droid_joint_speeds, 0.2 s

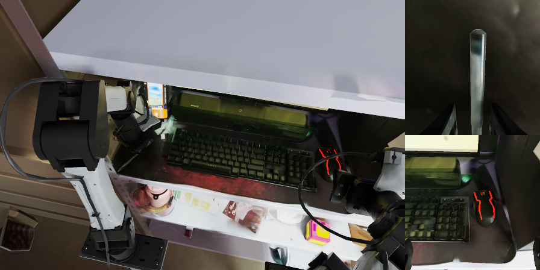R joints -41 28 42 -55 -34 -26, 191 -272 231, 85 1 -53, 1 -100 0, 98. L joints 14 102 57 -43 3 40, 293 297 14, 5 -3 -100, -44 -90 1, 28. Camera -119 7 718, 58 11 -80, 20 -98 1

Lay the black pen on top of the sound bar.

[0.00, 0.00, 0.00, 0.00, 0.00, 0.00, 0.00, 0.00, 0.00, 0.00, 0.00, 0.00, 0.00, 0.71]
